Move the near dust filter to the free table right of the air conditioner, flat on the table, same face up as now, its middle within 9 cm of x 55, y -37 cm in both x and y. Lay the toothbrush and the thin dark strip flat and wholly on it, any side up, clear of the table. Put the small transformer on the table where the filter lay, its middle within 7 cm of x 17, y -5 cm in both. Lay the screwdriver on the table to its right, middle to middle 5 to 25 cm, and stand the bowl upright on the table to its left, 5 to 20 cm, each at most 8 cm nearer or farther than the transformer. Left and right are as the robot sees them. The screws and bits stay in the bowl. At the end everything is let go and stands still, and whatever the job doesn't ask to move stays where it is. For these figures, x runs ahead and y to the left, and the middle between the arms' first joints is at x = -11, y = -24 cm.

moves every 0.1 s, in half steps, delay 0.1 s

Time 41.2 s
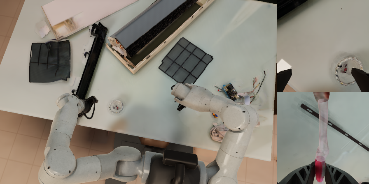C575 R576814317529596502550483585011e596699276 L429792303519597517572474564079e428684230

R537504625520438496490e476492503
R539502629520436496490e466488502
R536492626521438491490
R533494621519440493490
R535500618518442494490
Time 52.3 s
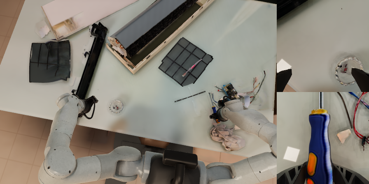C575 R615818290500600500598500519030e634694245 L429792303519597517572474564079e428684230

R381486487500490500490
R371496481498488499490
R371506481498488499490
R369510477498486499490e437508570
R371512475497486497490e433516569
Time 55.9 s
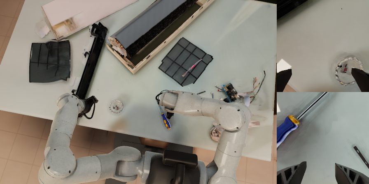C575 R554813307524597501516495599033e587698276 L429792303519597517572474564079e428684230

R529500565494430482490
R527500563494434482493e430482489
R518500550496450486493e448490492
R514498539499462489500
R506500518500480494500
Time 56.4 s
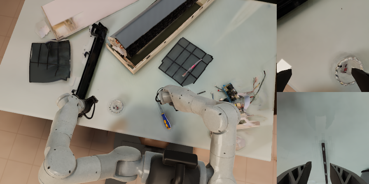C575 R559814319532594510470500596022e577695276 L429792303519597517572474564079e428684230

R500498506
hold
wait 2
R509516502
R519534503
R526550501
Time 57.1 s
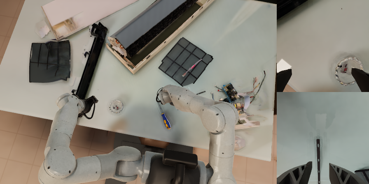C575 R562818321533594512468499595022e576698277 L429792303519597517572474564079e428684230

R528556501
R524554500e527544521
R517548499e526544519
R508536497
R505524497
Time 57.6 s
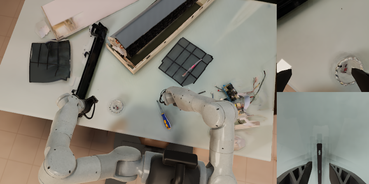C575 R566828321533594511468500595022e579705280 L429792303519597517572474564079e428684230

R503512500500500500478
R503504500500500500478
R501504498499500502490
R500504497
R501504498
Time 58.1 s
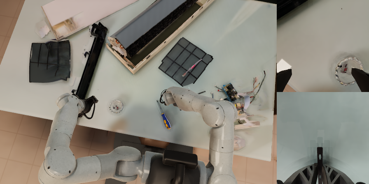C575 R567829322533594511468500595004e580706280 L429792303519597517572474564079e428684230

R500504497
R500486497
R500468497
R499454502
R500452503
R500470503
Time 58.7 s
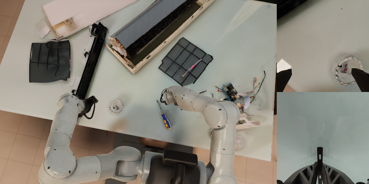C575 R567822321533594511468500595004e581702279 L429792303519597517572474564079e428684230

R499490502
hold
R497500497
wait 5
R499490531507490504496
R500480564513480509496
R503472603522472514496
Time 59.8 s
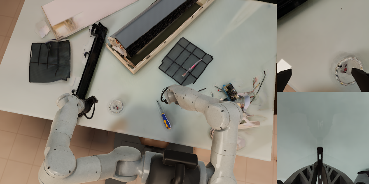C575 R565818330526595520458492590004e584700278 L429792303519597517572474564079e428684230

R507472630527466518496
R508482637528464519496
R508494637530466521496e550542512
R509512627527466518496e547564519
R510526620524468518496
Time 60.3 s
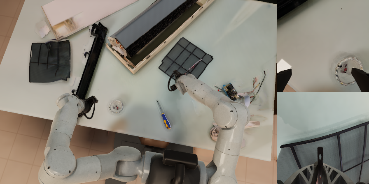C575 R565814366496587549434461564004e591707280 L429792303519597517572474564079e428684230

R509546587517478514496
R511560557511486509496
R503548524505492504496
R503532503
R497514497500500500514
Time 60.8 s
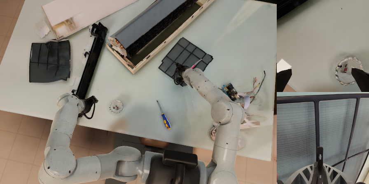C575 R566823376486583554431453555005e593719283 L429792303519597517572474564079e428684230

R500504500501500498512e490498502
R500500500501500498508e489496501
R499500502
hold
hold
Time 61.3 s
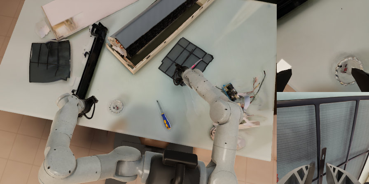C575 R566823376487583554431453555014e592719283 L429792303519597517572474564079e428684230

hold
hold
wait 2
R506472490
R510444479
R544424464493510502500
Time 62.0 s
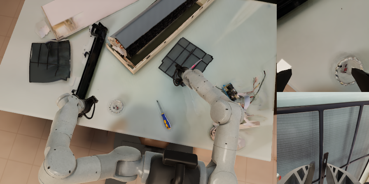C575 R568818372487584553431454556014e596712280 L429792303519597517572474564079e428684230

R576420452489518504500
R598434445486524504500
R610450440485526503500
R612470435483526504510
R611482432482526506510
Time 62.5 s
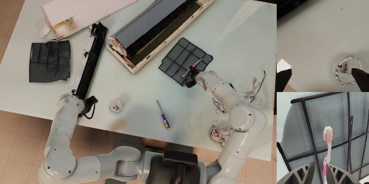C575 R590808357494590543444462573018e608699272 L429792303519597517572474564079e428684230

R613490431480528504512e573486452
R611492432482528503508e574494451
R609494433485528505510
R611496430482528506507
R608496430482528506510
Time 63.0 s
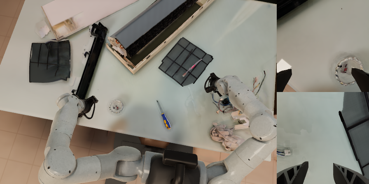C575 R621808336501597524467478592037e624696260 L429792303519597517572474564079e428684230

R609494433483526504508
R609496433483526504509
R610498434483528504506e549520455
R606504433483528504506e548528460
R603510433483528507500
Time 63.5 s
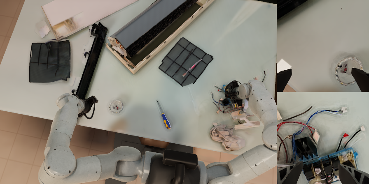C575 R648808319502600507490493599049e633699251 L429792303519597517572474564079e428684230

R587516443485522505500
R571516455489518504500
R535510475493510502500
R511504491
hold
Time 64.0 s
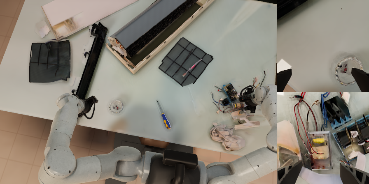C575 R660810311500600500500500600050e637704249 L429792303519597517572474564079e428684230

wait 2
R496526499500494500500
R495554496500490500500
R495562490499492502500
R498554493
R500546497
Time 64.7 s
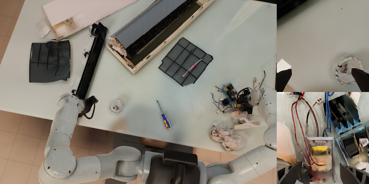C575 R659820311500600500496500600050e638707251 L429792303519597517572474564079e428684230

R500544497
R500526497498500499460
R500510497498500499460
R500502500500500500460
R500502500500500500460
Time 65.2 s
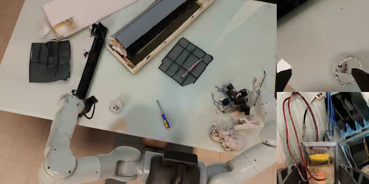C575 R659825311500600500496500600044e637710253 L429792303519597517572474564079e428684230

R498502499500500500460
R498484499
R500468500
R503454503
R503450505e509478474
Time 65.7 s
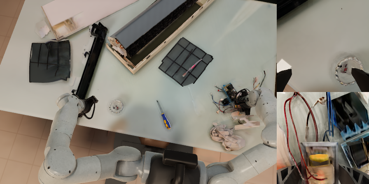C575 R659820310500600499496501600044e638708251 L429792303519597517572474564079e428684230

R502450504e511480472
R500452506
R502470504
R503486505
R503496500
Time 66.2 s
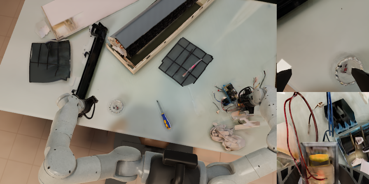C575 R659813310500600500496500600044e639704248 L429792303519597517572474564079e428684230

hold
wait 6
R469488499500494500490
R440478499500488500490
R402470503502482501490
R381468503503480500490
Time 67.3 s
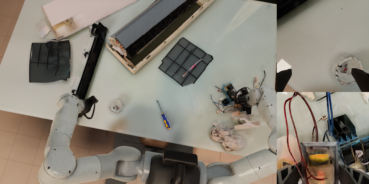C575 R645809309500600499488501599044e637700247 L429792303519597517572474564079e428684230

R365478503502476501490
R363488503502474501490e484482510
R364498498500474500490e483492520
R362504494500476500490
R363506493498476499490
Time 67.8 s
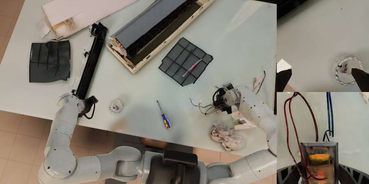C575 R611807309500600501468499595044e631695251 L429792303519597517572474564079e428684230

R362506492497474500490
R362506492499474502490e457504550
R362508492500474500490e454510553
R363510490497476500490
R362510489497476500490
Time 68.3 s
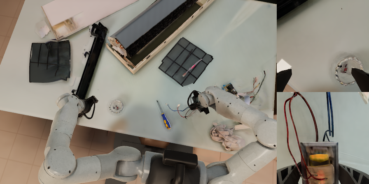C575 R580808308500600501451499587044e620694261 L429792303519597517572474564079e428684230

R362510492498474499490
R362510492498474499490
R360510490498474499490e417526553
R362508489498476499490e414532547
R359510489499476502490
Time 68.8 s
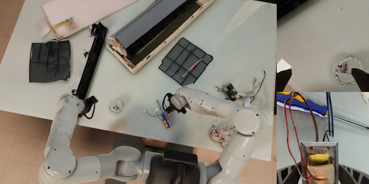C575 R545808308500600501434500575044e599698274 L429792303519597517572474564079e428684230

R359510489497474500490
R360510487498474499490
R357510488500476500490
R377538486499478502490
R396566486499482502490
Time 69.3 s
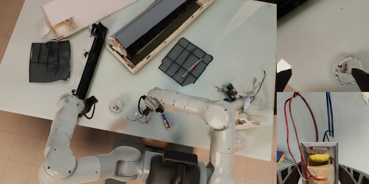C575 R512811307500600501420499560044e576706280 L429792303519597517572474564079e428684230

R434580485497488500490
R456580486497492500490
R481552491
R488526490
R494510495499498502514
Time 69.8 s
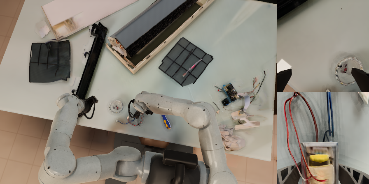C575 R503825306500600500417500556044e564717281 L429792303519597517572474564079e428684230

R497506495500498500512
R498506496500500500510
R497502497
R497502497
R498502496
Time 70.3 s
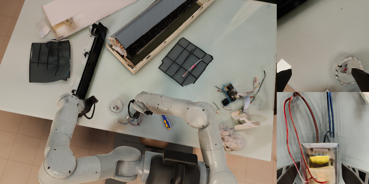C575 R503825305500600500417500555054e566714281 L429792303519597517572474564079e428684230

R498502496
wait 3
R500472500
R501442498
R533414502500500500509
R565404501500500500509
R585402502503502500515
R591404502504502501511
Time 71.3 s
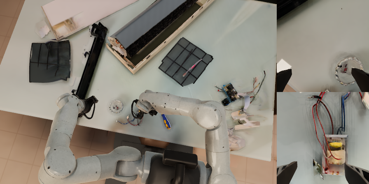C575 R512808302501600499416501554067e574704279 L429792303519597517572474564079e428684230

R578420501502502501512e589446477
R562434501502502501507e575464478
R533464502
R512486505
R500496503
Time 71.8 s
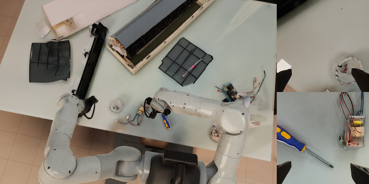C575 R525795302500600500417500555078e589695275 L429792303519597517572474564079e428684230

hold
hold
hold
hold
hold
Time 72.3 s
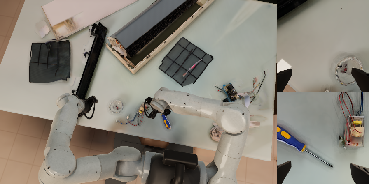C575 R525795302500600500416500555078e589695275 L429792303519597517572474564079e428684230

hold
hold
hold
hold
hold
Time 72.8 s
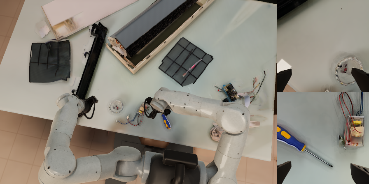C575 R525795302500600500416500555078e589694275 L429792303519597517572474564079e428684230

hold
hold
hold
hold
hold
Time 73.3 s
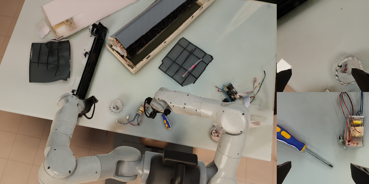C575 R525795302500600500416500555078e589694275 L429792303519597517572474564079e428684230

done
